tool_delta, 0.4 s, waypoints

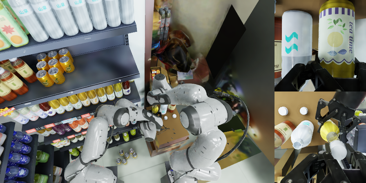R 128 1123 621, 0 100 0, -98 0 -19, 33. L 131 1284 635, 21 34 92, -98 1 22, 58. Camera 740, -2 84 55, 100 3 0

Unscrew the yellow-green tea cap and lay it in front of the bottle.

R499501501500500500467 L500500500500500500461
